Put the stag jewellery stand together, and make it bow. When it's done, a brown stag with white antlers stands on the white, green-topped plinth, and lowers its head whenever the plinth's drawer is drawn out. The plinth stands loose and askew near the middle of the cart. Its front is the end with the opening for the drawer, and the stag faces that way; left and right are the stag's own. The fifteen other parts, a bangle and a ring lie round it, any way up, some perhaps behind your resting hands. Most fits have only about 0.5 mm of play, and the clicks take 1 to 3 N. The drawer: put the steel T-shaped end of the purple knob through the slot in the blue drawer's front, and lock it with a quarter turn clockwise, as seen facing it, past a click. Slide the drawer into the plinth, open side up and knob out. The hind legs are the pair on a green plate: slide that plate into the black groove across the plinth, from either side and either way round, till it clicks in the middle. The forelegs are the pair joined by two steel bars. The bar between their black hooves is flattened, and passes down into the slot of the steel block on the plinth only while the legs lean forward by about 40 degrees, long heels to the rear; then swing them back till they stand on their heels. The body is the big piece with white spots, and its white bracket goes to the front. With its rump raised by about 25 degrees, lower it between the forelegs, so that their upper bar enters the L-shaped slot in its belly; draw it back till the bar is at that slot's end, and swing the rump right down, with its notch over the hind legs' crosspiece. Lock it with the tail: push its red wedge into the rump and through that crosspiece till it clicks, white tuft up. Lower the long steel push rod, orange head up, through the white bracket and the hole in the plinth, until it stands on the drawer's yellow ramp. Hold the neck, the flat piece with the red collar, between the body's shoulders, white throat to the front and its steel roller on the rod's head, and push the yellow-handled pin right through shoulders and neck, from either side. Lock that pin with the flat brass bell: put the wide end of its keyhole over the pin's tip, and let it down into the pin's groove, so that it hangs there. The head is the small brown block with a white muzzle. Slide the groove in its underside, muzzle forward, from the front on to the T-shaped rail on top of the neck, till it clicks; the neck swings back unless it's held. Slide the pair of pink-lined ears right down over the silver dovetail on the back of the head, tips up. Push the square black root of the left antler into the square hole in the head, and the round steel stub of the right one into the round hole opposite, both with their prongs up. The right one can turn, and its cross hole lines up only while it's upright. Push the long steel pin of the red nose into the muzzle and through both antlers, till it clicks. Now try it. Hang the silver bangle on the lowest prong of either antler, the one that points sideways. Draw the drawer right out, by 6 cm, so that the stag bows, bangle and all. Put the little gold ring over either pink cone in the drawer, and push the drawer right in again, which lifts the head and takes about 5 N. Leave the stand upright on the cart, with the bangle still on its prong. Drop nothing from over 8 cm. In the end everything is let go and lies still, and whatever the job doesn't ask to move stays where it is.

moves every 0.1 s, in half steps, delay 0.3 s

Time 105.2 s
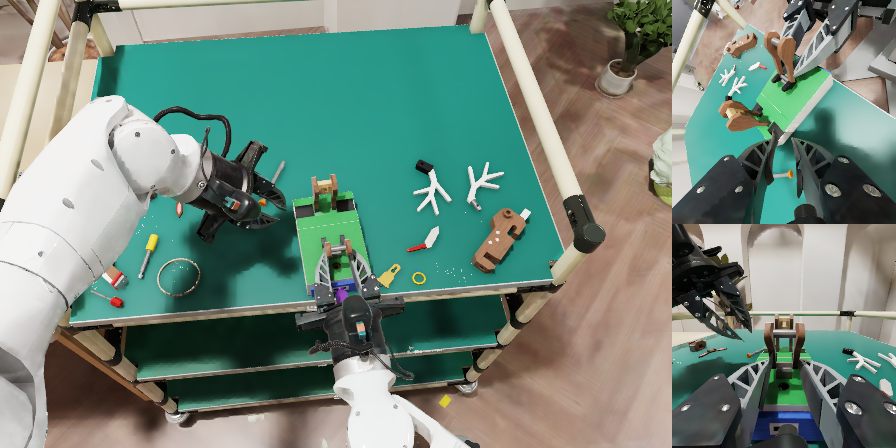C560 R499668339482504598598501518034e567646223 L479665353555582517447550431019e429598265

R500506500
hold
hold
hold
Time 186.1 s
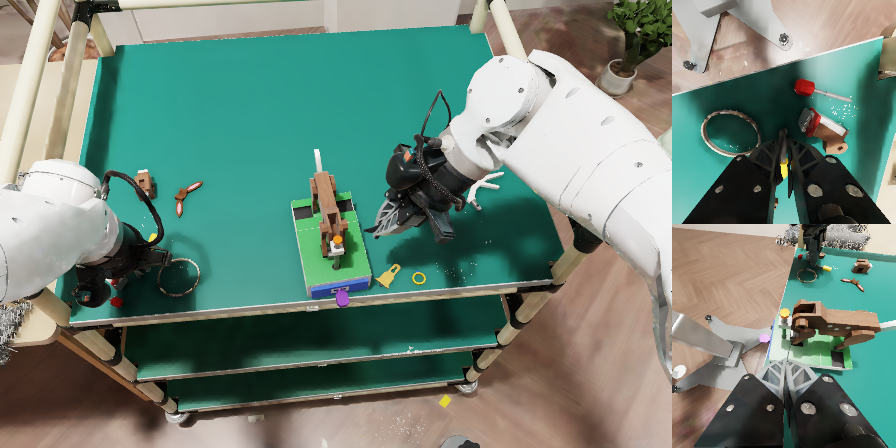C560 R512660338445582483471500596000e568585277 L426685341502597524401498515005e423570265

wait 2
R498482502508488504514 L502476500500506496495
R494464502518476507507 L506450500502510494495
R476452503522472509508 L522434497505518490495
R462450502522472509500 L545432488505528484495
R454460500518474509511 L555442485503524484495
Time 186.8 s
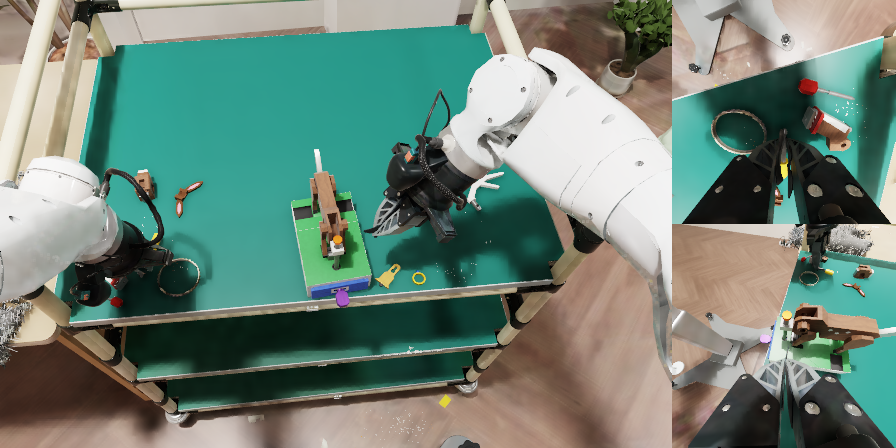C560 R512658338444581483465496593006e568584277 L427682340505597524402500518005e422568264

R454466498516478507508 L555454485503518486495
R458472500514482505500 L557462485503518488495
R456472498514482507508 L559466485503518490495
R452476497516480507508 L563468487503518490495
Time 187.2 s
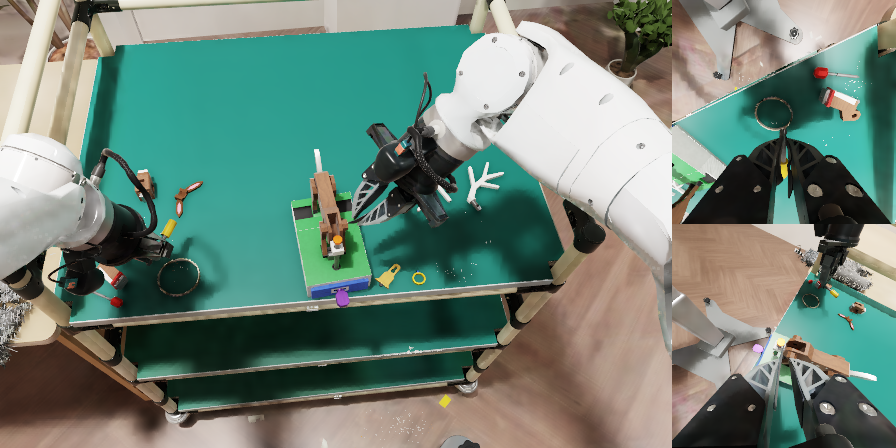C560 R504650338443580483448480583016e567580277 L436670338518595525407509534005e419559261

R454478498516480507505 L565468485503518488495e490488491
R454484496514480507500 L565470485503518488495e490492491
R458492496514482507500 L567472484503516488495
R462494498514482507500 L565474485503518490495
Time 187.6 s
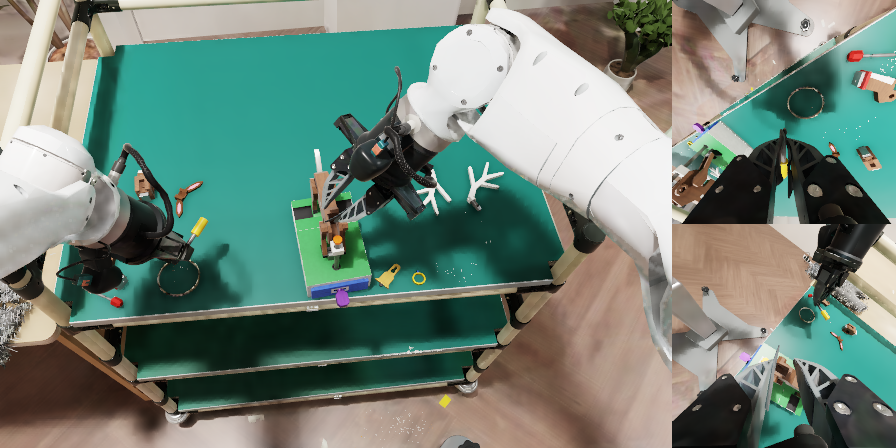C560 R495645338442580484438470573026e564578278 L449663335529593524413515546005e419555259

R478498497508490502500 L539484490500512494495
R488502499506494502500 L532488494502510494495
R492506500506492502500 L537488490502512492495
R490508499506492502500 L541486490503514490495
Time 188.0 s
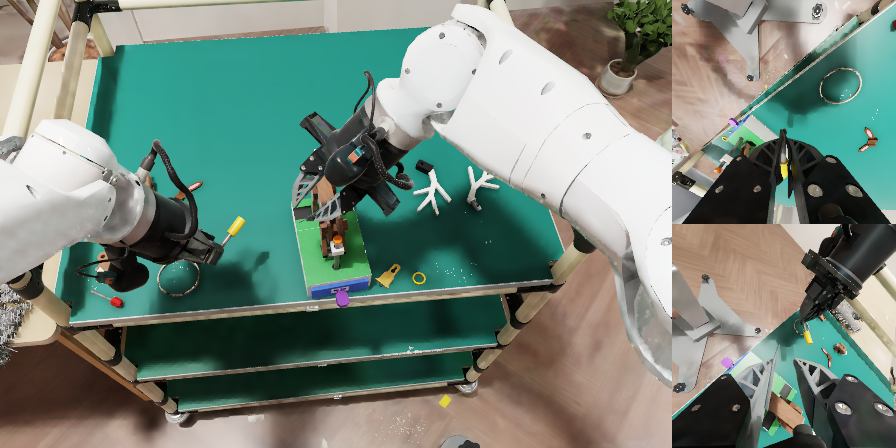C560 R487643337440578483431460561026e560578279 L461658333538590521420521556005e418553258

R492508500504494502500 L532488494500512494495
R496506500504494502500 L524492493500510496495
R498504500 L516496497502506496495
L512498497502508494495
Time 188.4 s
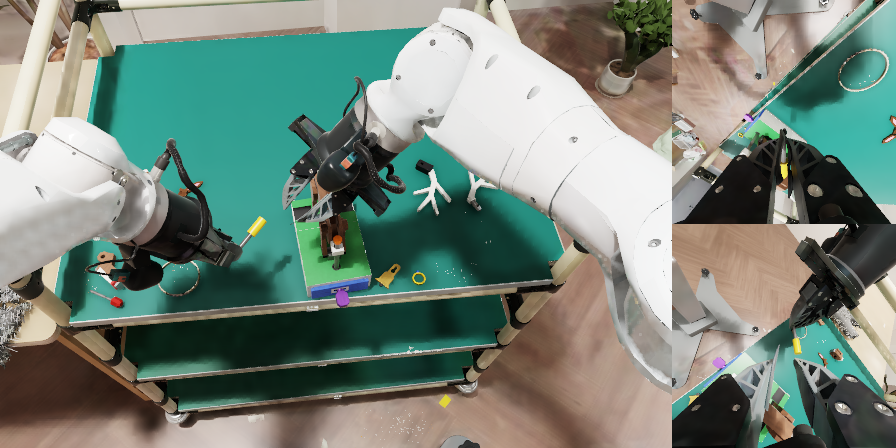C560 R485644336440578484429457555026e558579279 L468655331545587519426524563005e419552258

L514498495500512494495
L510498497500510494495
L512498499502510494495
L512498497502512492495
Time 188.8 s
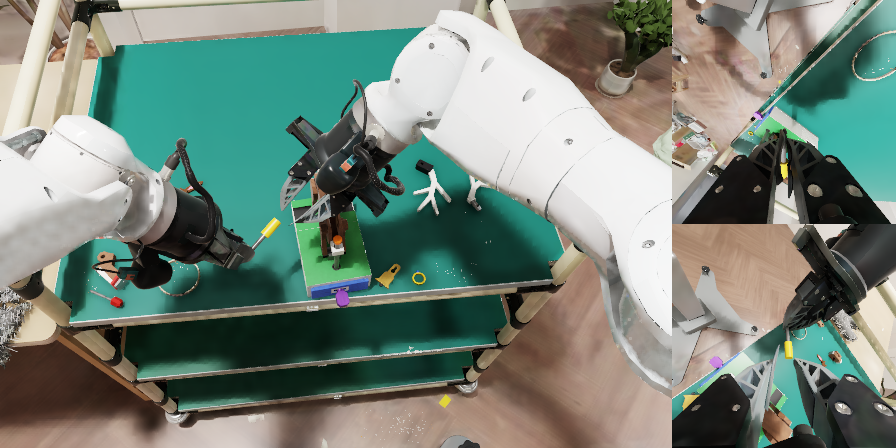C560 R484644336439578483428455553026e558579279 L472654330550585517432526568005e419553258

L508500498500508494495
hold
hold
hold
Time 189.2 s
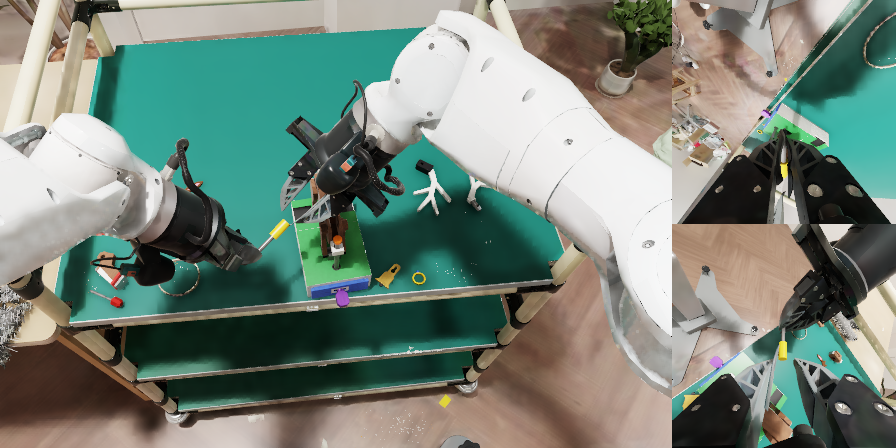C560 R484644336439578483428455553026e558579279 L475653329555582514438529573005e420554259

hold
R492514498
R486522495500502500500
R486522493
R488516495
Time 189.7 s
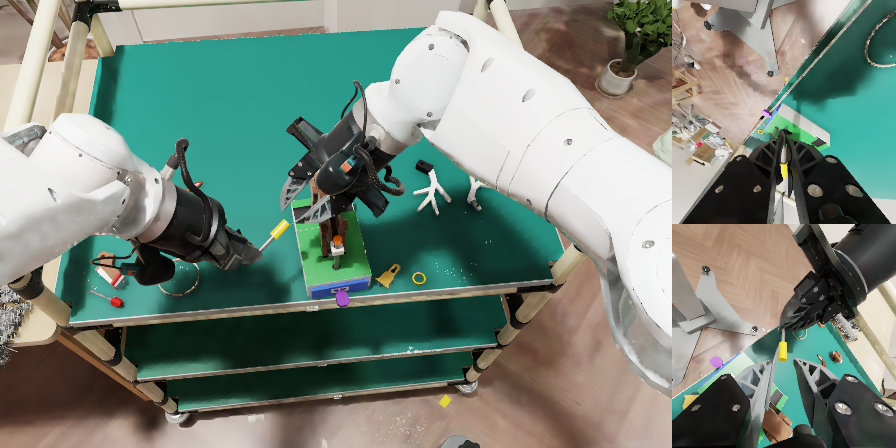C560 R484645336439578484428455553026e558579279 L475653329556582513439529573005e420555259

R488514497498502500500
R490512497
R494510500
R492510500
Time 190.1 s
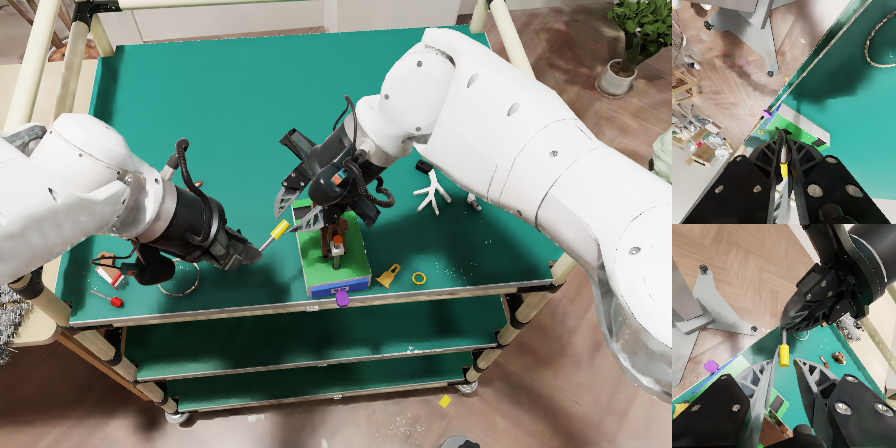C560 R482649335439578484429455554026e557581279 L475653329556582513439529574005e420555259

R490510499
R492510498
R496506500500500500474
R498502500500500500474
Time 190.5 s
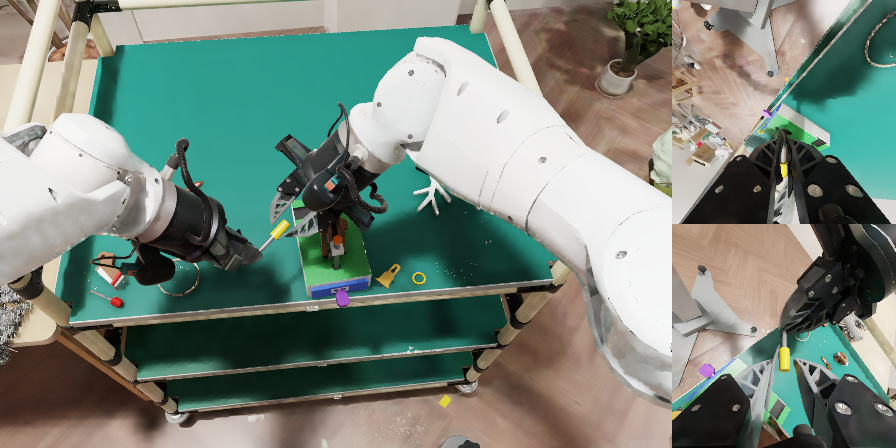C560 R480651335439578484429456555026e556582279 L475653329556582513439529574005e420555259

R498500500500500500487
R498498500500500500489
R498498500500500500489
R498498500500500500489
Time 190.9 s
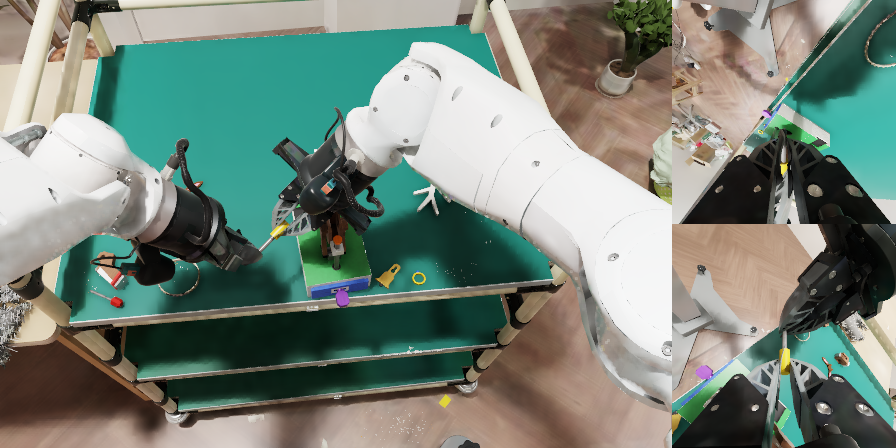C560 R479652335439578484429456555012e555583279 L475653329556582513439529574005e420555259

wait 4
L500500500500500500514
L500500500500500500513
L500500500500500500510
hold
hold
hold
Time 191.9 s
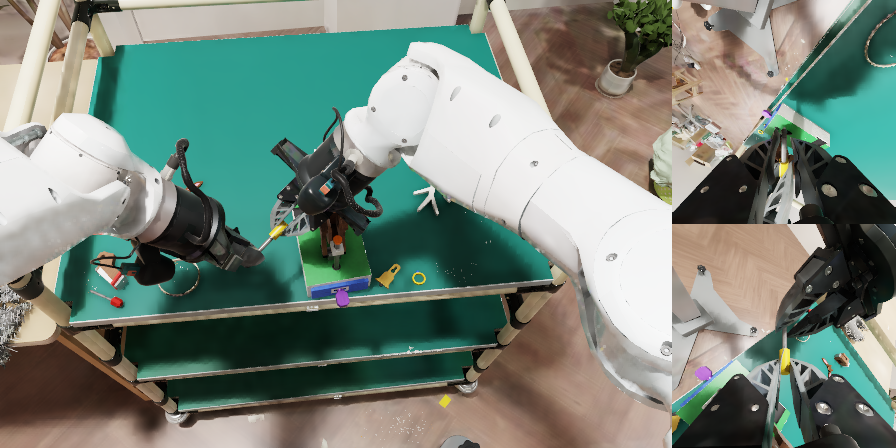C560 R479652335439578484429456555012e555583279 L475653329556582513439529574017e420554259

R502500500 L490484497502506506506
R504500498 L480470495503512512507
R521494475492500502490 L478472499505516516500
R541490454486502503490 L482486497503518518500
R547486444484502503490 L482490499503516518500
R526488461490500503490 L488492501503510512500
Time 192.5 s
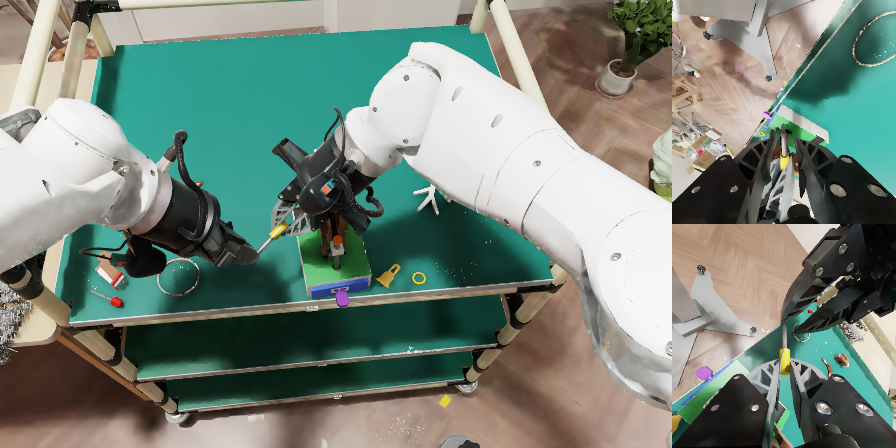C560 R480652334439577483429456555012e557582279 L473650329552585511442525578023e421552259

R530492466490502501490 L484496501503510512500
R546492460486504501490 L478498499503514516500
R560492457486504501490 L476496501505518518500
R536496470490502501490 L486496501503512512500
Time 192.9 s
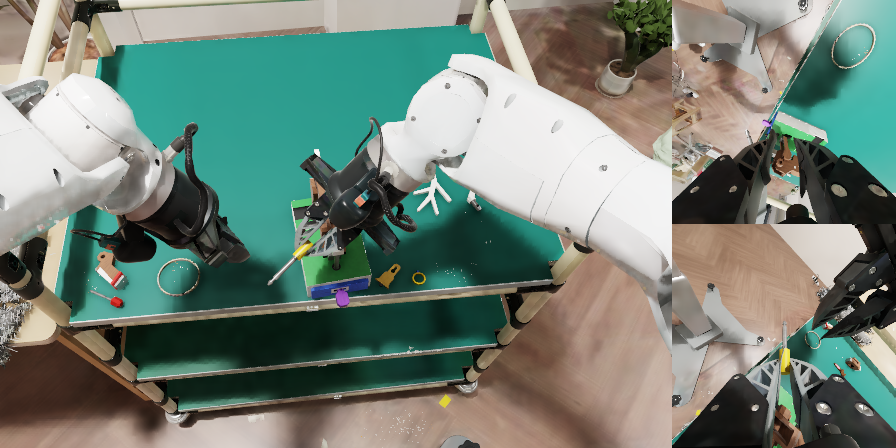C560 R488650325437574477431460560012e569580277 L470648328544590508448518584024e424548259

R539500476490504499490 L484500501503510512500
R556502473488506499490 L474502499503514516500
R572504474488510499490e560510471 L472502498503516518500
R543502480492506500490e537510480 L482500501503510512500
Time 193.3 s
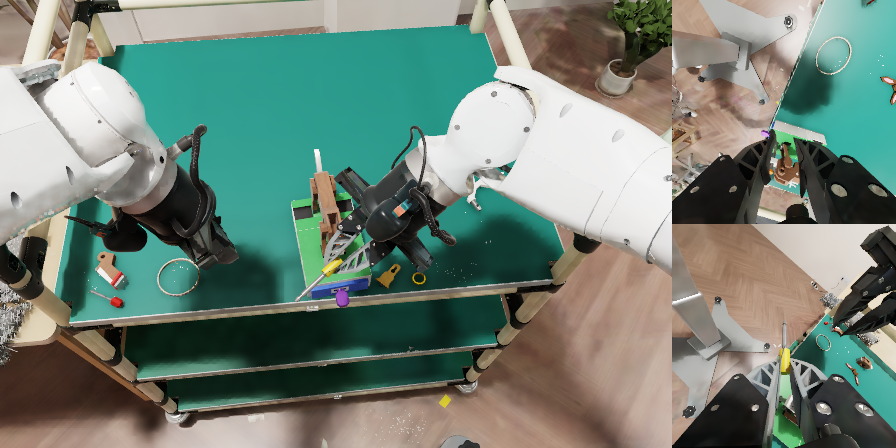C560 R497648318436571472433465565012e580579273 L467648328535593506456511589024e427546259

R541504488492506500490 L480504501503510512509
R555508491488508499490 L472508498503516516509
R574512494488514497490 L470508496503518518505
R548512497492508498490 L480504499503510510500
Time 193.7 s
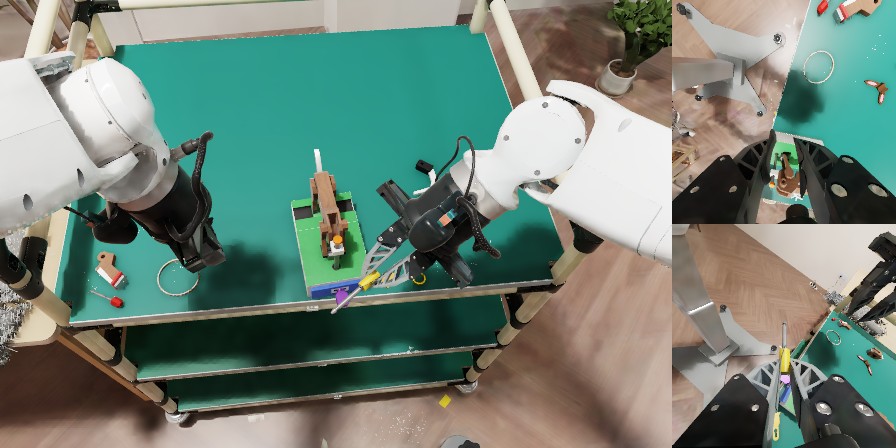C560 R508649314435570471436470571012e589580269 L463648328526596505464504593026e430545260

R544514508492510498490 L478508497503510510500
R551518523490516497490 L468512496503514516500
R568522530488520495490 L466514496503518520500
R543516518494512498490 L480508499503510512500
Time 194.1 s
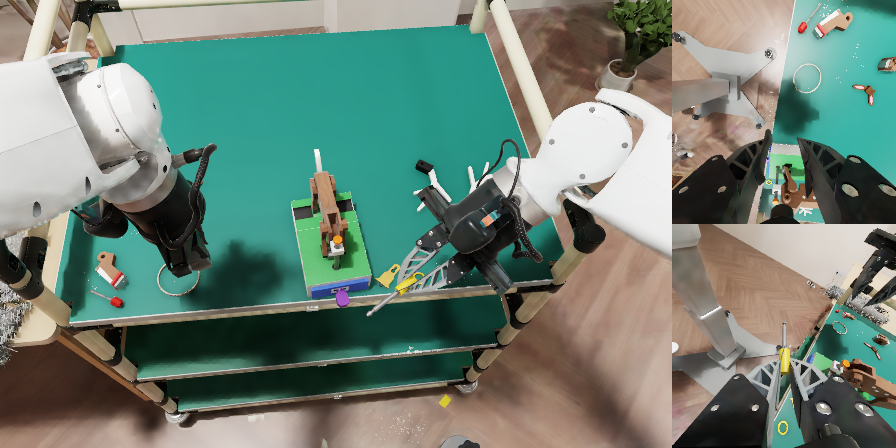C560 R519650314434569470441476577012e594581266 L458650327517598506473499596032e433543260

R522516535496516498490 L478510499503510512500
R513520557494524498490 L466514498503516516500
R515522565494526496490 L466516496503518518500
R495518562498524498490 L466518498503516518509
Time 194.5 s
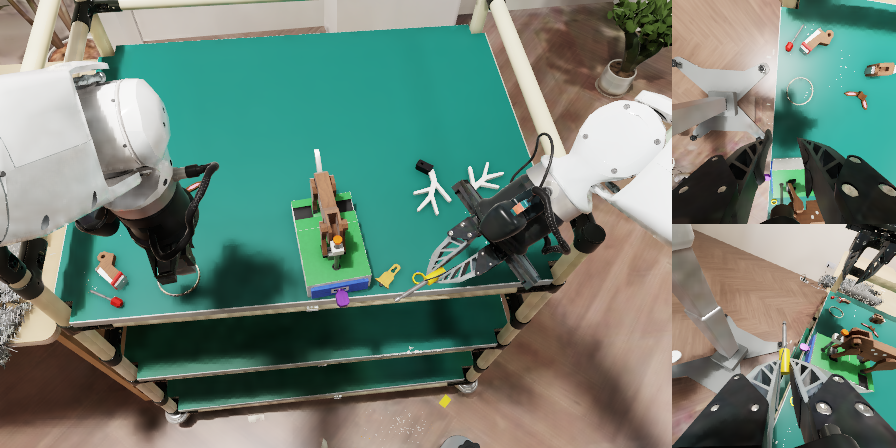C560 R528653319432568474449481584012e594583266 L453652327507599507483494598032e435543260

R474512565502524498490 L466518498503518518509
R464510564502524498490 L464520496503518518505
R478506539502516500490 L476516495501510512500
R474504535502514500490 L472520496501514514500
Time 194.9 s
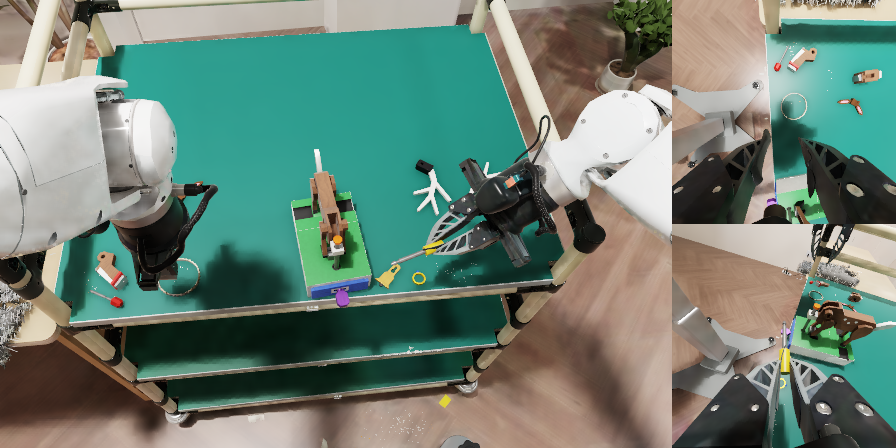C560 R528656332429569485465484592012e588585269 L447655327496599510497490599038e438542260

R461504546504518500490 L458528498505522522500e508508506
R466502532504512500490 L468524494503514516500
R492502508 L470526494501516516500
L456530502505524524500
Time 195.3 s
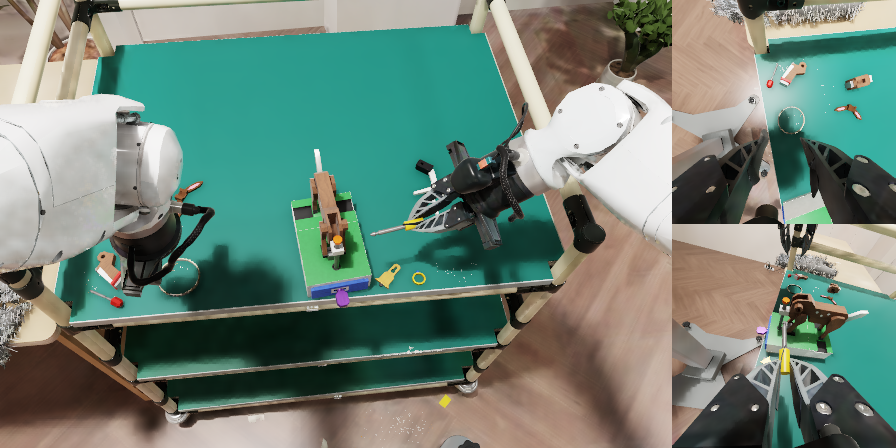C560 R522657342428569496477482596012e584587271 L441658328486598514510488599041e440543261

L452538495504526528500
L454536496504526528500
L458536498504526528500
L462534498503524526500
